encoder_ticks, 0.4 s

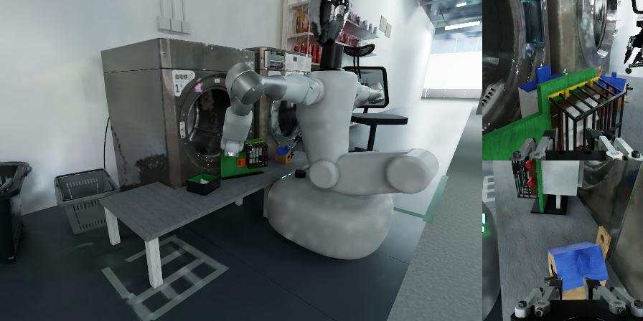R joints 59 -9 -115 95 45 11 -62, 351 -338 381, 24 74 -63, 96 -27 5, 29. L joints 36 4 43 -117 -56 -26 22, 341 169 412, 44 -83 -33, -88 -47 -1, 37. Camera -569 1156 758, 67 -68 -29, -71 -70 1
2720,1942,743,3126,2564,2177,1338,29,2458,2090,2534,718,1413,1751,2297,37

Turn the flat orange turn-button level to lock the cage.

2656,2162,788,3065,2563,2179,1310,29,2515,2070,2611,718,1482,1638,2113,22
